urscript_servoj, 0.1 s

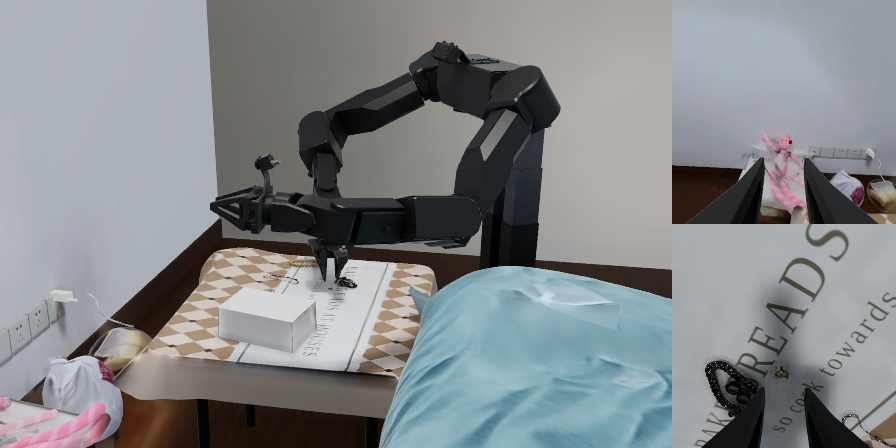R joints -62 15 100 -81 -59 13 70, 385 -8 39, 1 -1 -100, 100 -5 1, 29. L joints 55 -26 -9 45 32 -41 -10, 711 299 360, 87 -50 5, -50 -87 0, 29. Camera 977 1693 832, -32 -88 -34, -94 34 0
servoj([-1.0800, 0.2695, 1.7422, -1.4172, -1.0319, 0.2266, 1.2173]) # right
rq_move(180) # right
servoj([0.9550, -0.4464, -0.1652, 0.7862, 0.5505, -0.7170, -0.1800]) # left
rq_move(180) # left

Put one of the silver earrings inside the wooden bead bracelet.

servoj([-1.0724, 0.2697, 1.7500, -1.4193, -1.0270, 0.2276, 1.2143]) # right
rq_move(176) # right
rq_move(178) # left
